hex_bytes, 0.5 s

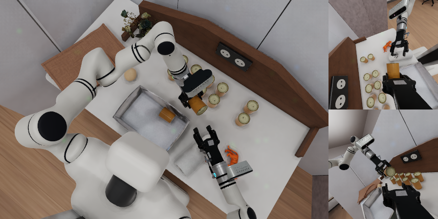R 139 922 180, -34 14 93, 84 50 23, 59. L 106 896 287, 34 91 -25, -81 15 -57, 48. Camera 1118, -1 96 27, 100 1 0

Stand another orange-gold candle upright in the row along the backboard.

8437C985F7F1BB5A8006880D8058097FD8097FD652
